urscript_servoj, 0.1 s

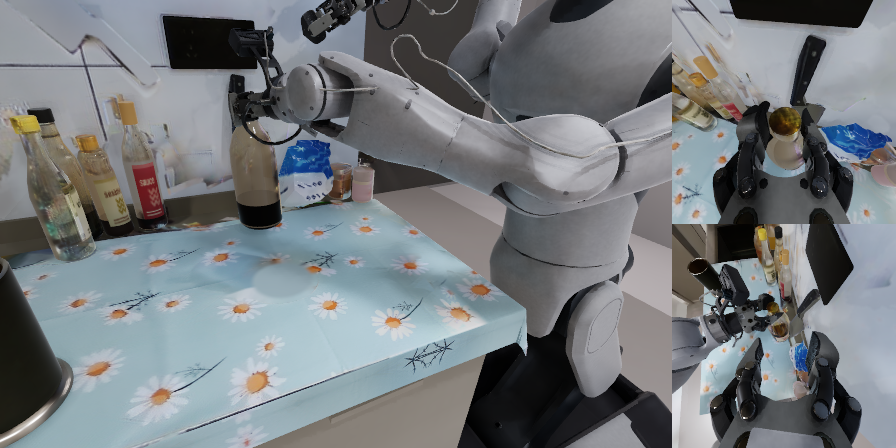R joints 131 -68 -93 -134 74 24 21, 381 -326 392, 83 -15 -54, -18 -98 0, 62. L joints 17 -109 -42 -51 48 -19 -29, 519 -320 252, 32 -92 -22, -94 -33 0, 39. Camera 651 400 366, -38 -81 -45, -91 41 3
servoj([2.2858, -1.1892, -1.6162, -2.3463, 1.2898, 0.4181, 0.3688]) # right
rq_move(124) # right
servoj([0.2982, -1.8975, -0.7340, -0.8948, 0.8397, -0.3266, -0.5008]) # left
rq_move(173) # left

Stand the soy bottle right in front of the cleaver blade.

rq_move(123) # right
servoj([0.3005, -1.8945, -0.7310, -0.8937, 0.8412, -0.3264, -0.5005]) # left
rq_move(255) # left
